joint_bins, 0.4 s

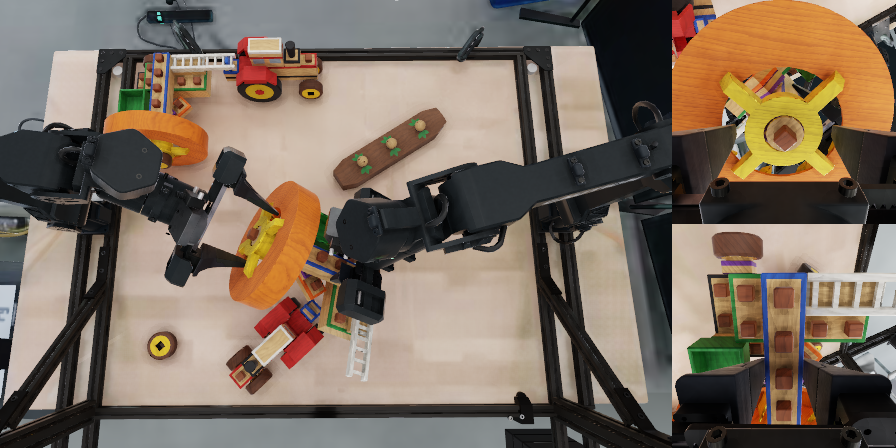R joints 14 97 86 -43 -5 31, -120 -28 215, -22 54 -81, -92 16 36, 32. L joints -6 67 54 -15 12 28, -81 88 267, -31 -83 -47, 82 -48 32, 78. Camera -172 -22 805, 20 0 -98, -1 -100 0

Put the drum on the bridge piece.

128 128 128 128 128 128 0 150 100 141 82 146 139 255
